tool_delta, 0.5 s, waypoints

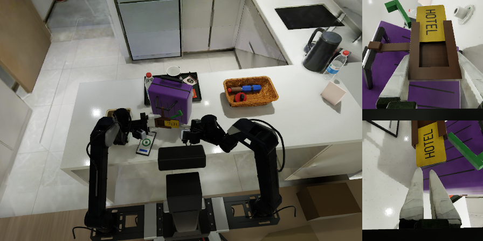R -9 859 528, -70 43 57, 11 -72 69, 7. L -133 874 570, 98 6 19, 3 91 -41, 58. Camera 1018, -2 83 55, 100 2 0

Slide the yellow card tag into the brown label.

R491510502541518587493 L499500500500500499459
